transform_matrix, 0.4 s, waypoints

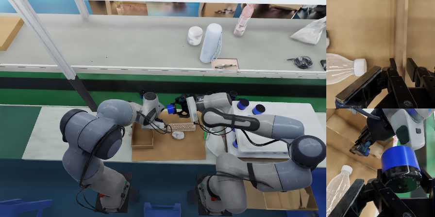R 429 -48 229, 11 82 -56, 78 27 56, 60. L 361 83 64, -14 -1 -99, -4 100 0, 24. Camera -101 7 1218, 47 1 -88, 3 -100 1
right matrix: -0.612 0.783 0.114 0.429 0.499 0.270 0.823 -0.048 0.614 0.561 -0.556 0.229; gripper: 0.060
left matrix: -0.990 -0.042 -0.138 0.361 -0.041 0.999 -0.008 0.083 0.138 -0.002 -0.990 0.064; gripper: 0.024

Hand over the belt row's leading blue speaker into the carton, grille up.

right gripper: 0.020
left matrix: -0.985 -0.105 -0.137 0.360 -0.099 0.994 -0.052 0.084 0.142 -0.038 -0.989 0.112
